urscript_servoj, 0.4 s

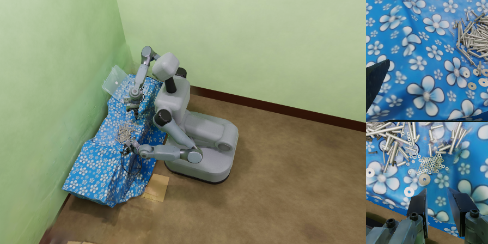R joints -147 -64 99 115 158 -25 62, 337 10 76, 7 11 -99, 48 -87 -6, 23. L joints 121 -71 -73 -136 -25 29 32, 303 335 119, 79 -21 -57, -28 -96 -3, 101. Camera -427 1140 1839, 17 -56 -81, -96 -29 0
servoj([-2.5691, -1.1232, 1.7226, 2.0155, 2.7497, -0.4304, 1.0776]) # right
rq_move(196) # right
servoj([2.1108, -1.2462, -1.2680, -2.3731, -0.4350, 0.4983, 0.5664]) # left
rq_move(0) # left

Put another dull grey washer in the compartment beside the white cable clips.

servoj([-2.6289, -1.1868, 1.7062, 1.9215, 2.7472, -0.4830, 1.0367]) # right
rq_move(180) # right
